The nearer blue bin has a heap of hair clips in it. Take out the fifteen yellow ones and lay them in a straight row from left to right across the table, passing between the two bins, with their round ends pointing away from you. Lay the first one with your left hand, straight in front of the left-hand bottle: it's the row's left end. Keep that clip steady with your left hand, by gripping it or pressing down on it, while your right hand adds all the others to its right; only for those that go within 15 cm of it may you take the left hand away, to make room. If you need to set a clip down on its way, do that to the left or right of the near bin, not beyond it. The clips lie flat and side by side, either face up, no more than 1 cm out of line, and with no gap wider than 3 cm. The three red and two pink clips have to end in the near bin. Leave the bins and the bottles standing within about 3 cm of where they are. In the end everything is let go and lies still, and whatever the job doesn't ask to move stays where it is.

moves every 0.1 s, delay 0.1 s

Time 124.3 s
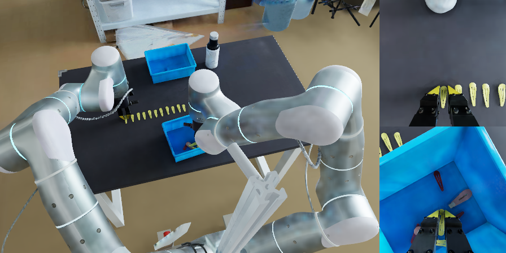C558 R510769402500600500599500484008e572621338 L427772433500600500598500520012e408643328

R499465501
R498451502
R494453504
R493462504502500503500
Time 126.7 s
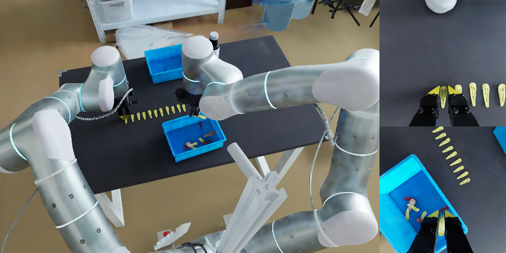C558 R507750422501600501518499598008e597624360 L427772433500600500598500520012e408643328

R493501523498455501500
R492502524498455501500
R492502524499456501500
R492502523499456501500
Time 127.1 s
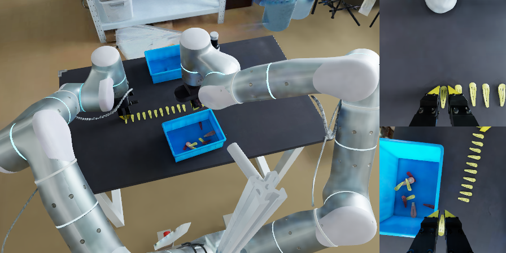C558 R505750431501600501448500586008e601632370 L427772433500600500598500520012e408643328

R492504522499456501500
R492506522499455501500
R494513518498455501500
R494518517498456501500
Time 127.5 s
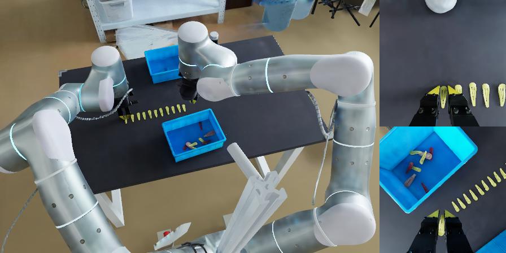C558 R503751441501600501404500530008e603639378 L427772433500600500598500520012e408643328

R496534510499459500500
R498547503499461500500
R501548496498477499500
R502542494497494499500
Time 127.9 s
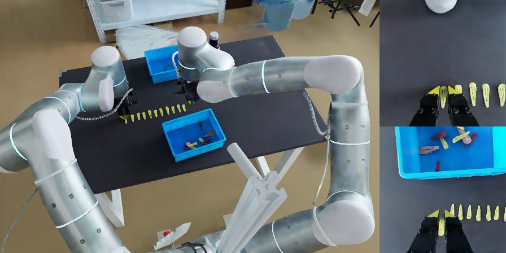C558 R501762446500600502404500471008e603648386 L427772433500600500598500520012e408643328

R501528496498497500500
R501519497
R501510498500500500504
R501505498
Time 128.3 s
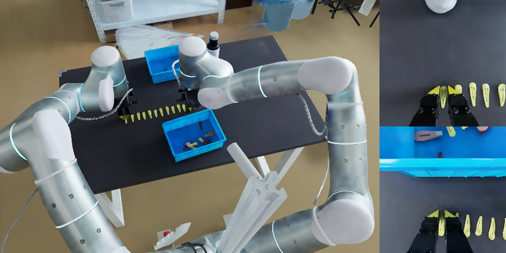C558 R501771445500600501406500467008e602653388 L427772433500600500598500520012e408643328

R501501498
R500498499
R500498499
R499498499
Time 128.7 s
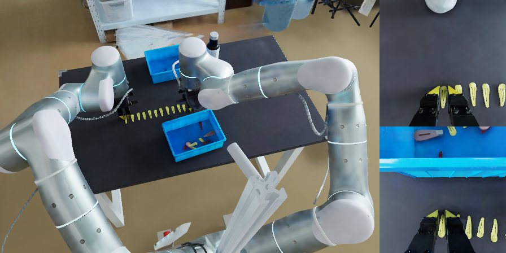C558 R502772445500600501406500467010e602653388 L427772433500600500598500520012e408643328

hold
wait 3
R499493499
R499486499
R498469501500505500500
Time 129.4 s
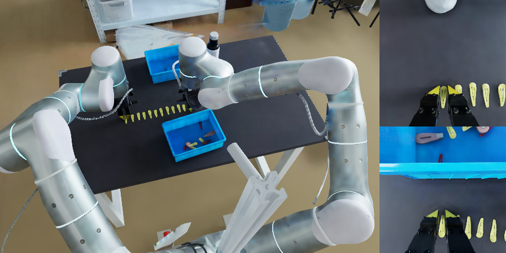C558 R502770444501600500406501467010e602651388 L427772433500600500598500520012e408643328

R498456502500509500500
R497450489501521502500
R499451474502533502500
R506471454501537500524
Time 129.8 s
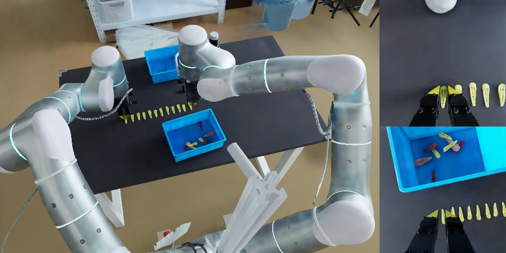C558 R502755441500600499400500494010e605644383 L427772433500600500598500520012e408643328

R510489443501539499524
R514501436500539498513
R515502435500539498500
R514500442500534499500
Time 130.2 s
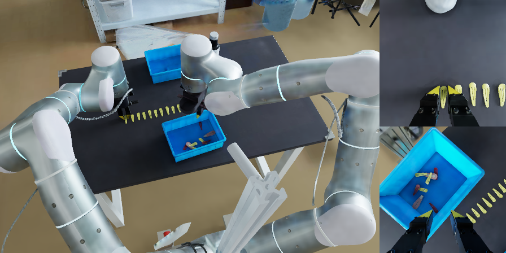C558 R504750419499600500417500555034e609632372 L427772433500600500598500520012e408643328

R512500449501529499500
R510501465501520499500
R507501476500511499500
R504501489500506500500
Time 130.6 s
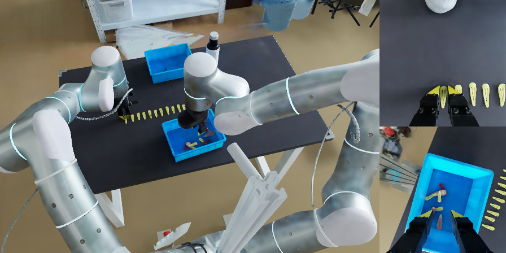C558 R508750401500600500444500583034e611625363 L427772433500600500598500520012e408643328

R502501497
R502501500
hold
hold
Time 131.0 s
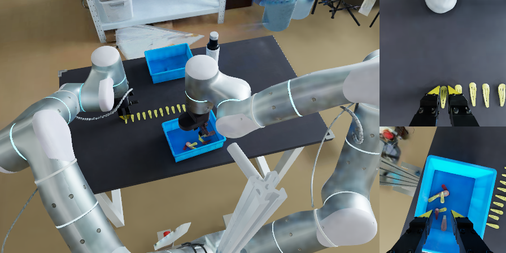C558 R508750400500600500447500585034e611624362 L427772433500600500598500520012e408643328

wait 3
R499508499500500500490
R497517499500500500490
R498534497499500499495
R498547496
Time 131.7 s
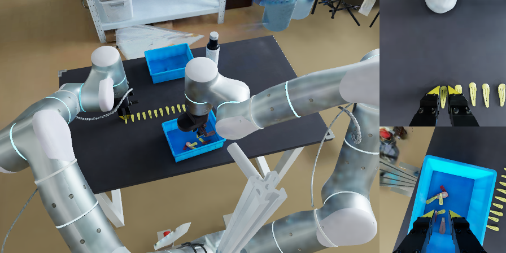C558 R506753400498600501447498585026e609625363 L427772433500600500598500520012e408643328

R503544495498500497500
R506536496499499497500
R503524499
R504519499
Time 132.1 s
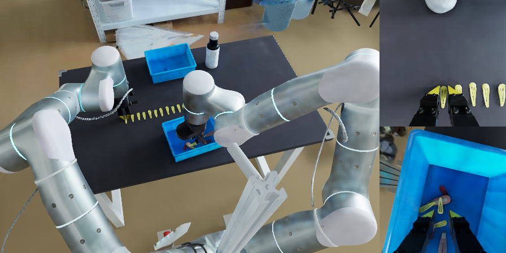C558 R506767399499600501446499584025e601628366 L427772433500600500598500520012e408643328

R503513499
R502508499
R501504499499500499484
R501503500499500500484
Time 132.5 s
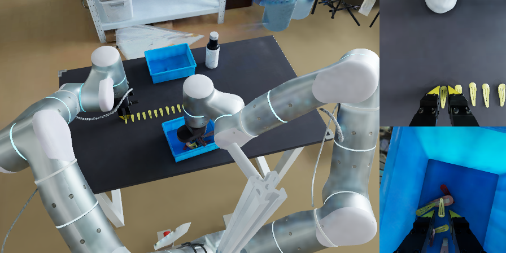C558 R506771399500600500446500584022e599629367 L427772433500600500598500520012e408643328

R500502500499501500491
R501502500
R501496500
R501490500
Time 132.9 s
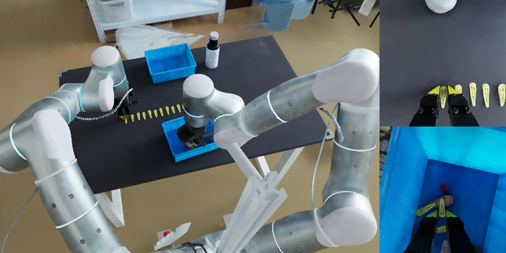C558 R507771399500600500447500585012e599629367 L427772433500600500598500520012e408643328

R499478500500500500505
R497467501
R493458501
R493454502
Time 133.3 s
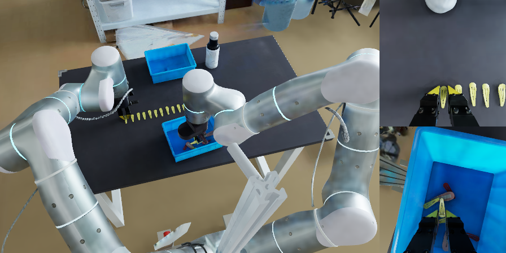C558 R508763398502600499447502585012e603627365 L427772433500600500598500520012e408643328

R493462502
R493472502501500503500
R496486501
R498494500
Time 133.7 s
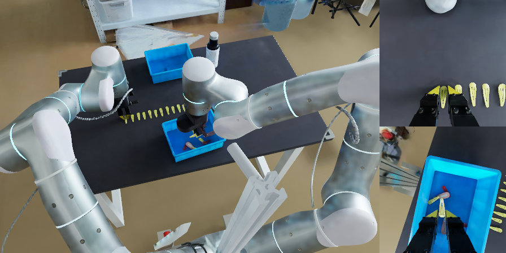C558 R507752399501600499447501585012e609624362 L427772433500600500598500520012e408643328

R499497500
R499498499
R499498499
R499498499
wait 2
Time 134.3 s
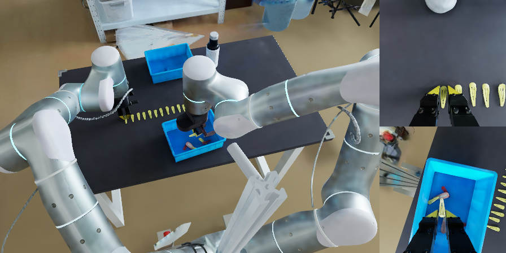C558 R507751399500600500447500585012e610624362 L427772433500600500598500520012e408643328

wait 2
R500500508500495500500
R499500516500491500500
R499501535500484500500
R499502548500476500500
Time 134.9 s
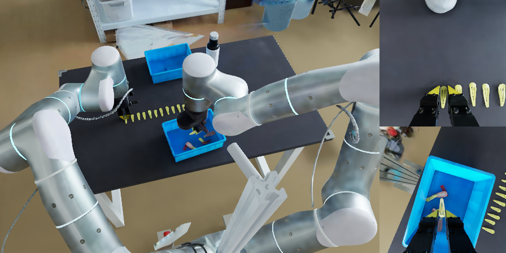C558 R507750403500600500436500577012e610626364 L427772433500600500598500520012e408643328

R499502561500473500500
R499502567500469501500
R497502571499469501500
R498503571499469501500
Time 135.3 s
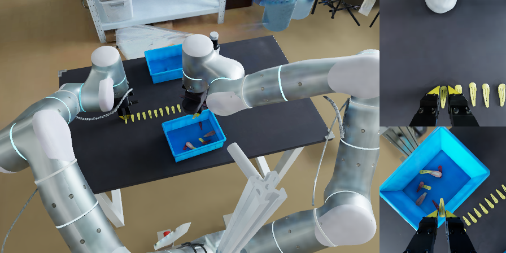C558 R507750425501600500407501538012e609633373 L427772433500600500598500520012e408643328

R497510570500468501500
R497517567500468501500
R499538542499476500500
R499554519499485500500
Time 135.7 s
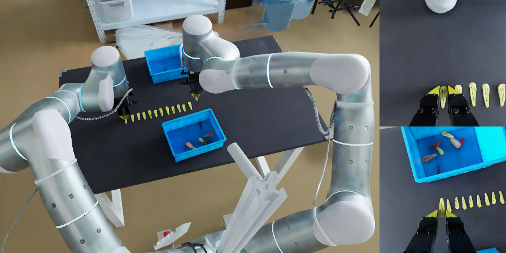C558 R506753451500600501401500488012e605645383 L427772433500600500598500520012e408643328

R501553501499491499500
R503543497499497499500
R504528498
R504519499
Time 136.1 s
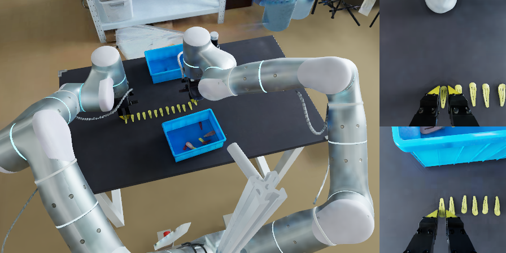C558 R505769454499600501403499477012e602653388 L427772433500600500598500520012e408643328

R503511499499500499514
R502506499499500499505
R501501500
R501498501
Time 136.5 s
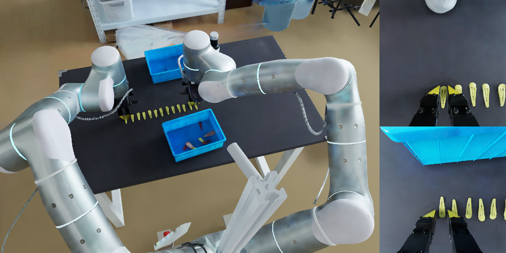C558 R506772454500600500403500476019e601654389 L427772433500600500598500520012e408643328

hold
hold
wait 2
R500493500
R500486500
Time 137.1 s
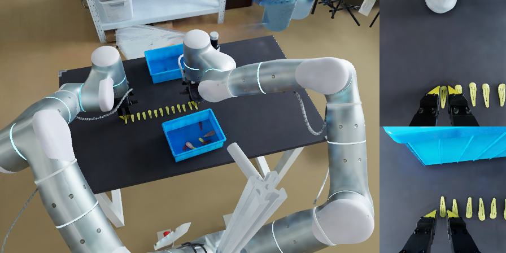C558 R506771454501600499403500477017e602654389 L427772433500600500598500520012e408643328

R498468501501498501500
R498455501501496501500
R497451486501489501500
R497453470501483502500
